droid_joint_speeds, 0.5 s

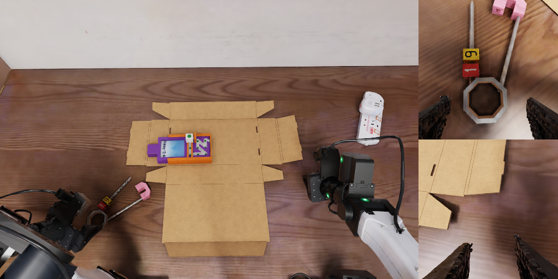R joints -2 66 26 -11 -11 -10, 290 -239 74, 62 14 -77, 18 -98 -3, 40. L joints 60 94 45 -56 39 104, 183 368 49, 44 -47 -77, -64 -76 9, 72. Camera -13 41 818, 50 1 -87, 0 -100 -1

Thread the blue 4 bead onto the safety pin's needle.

[-0.15, -0.02, -0.13, 0.14, 0.01, 0.04, 0.57, 0.00, 0.00, 0.01, -0.01, 0.00, 0.00, 0.23]
